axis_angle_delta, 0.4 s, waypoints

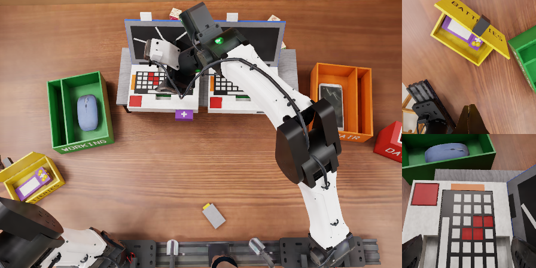R 421 132 156, 5 73 -68, 100 -5 3, 73. L 186 458 224, -2 -3 -100, 93 -36 -1, 0. Camera 24 27 902, 31 1 -95, -2 -100 -2

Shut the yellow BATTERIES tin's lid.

right position: 0.1 0.1 0.2; rotation: 0.69 -0.71 0.14 0.3; gripper: 7.3
left position: 5.3 2.8 -5.2; rotation: -0.22 0.19 -0.96 29.7
